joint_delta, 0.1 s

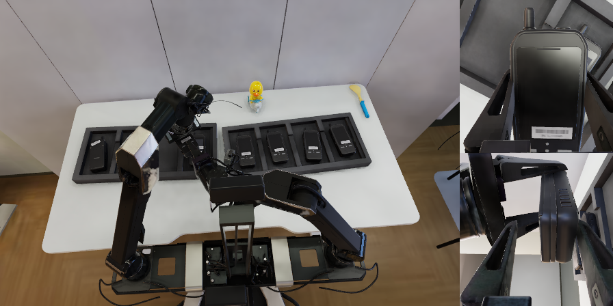R joints 68 128 -60 -69 -39 90, 296 123 147, 87 49 2, 1 2 -100, 52. L joints -34 127 -132 84 23 -61, 361 160 138, 36 21 -91, 49 -87 -1, 55. Camera -161 11 890, 50 -1 -86, -5 -100 -2

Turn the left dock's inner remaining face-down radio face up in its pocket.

R513492542481487501508 L537444638387481585459
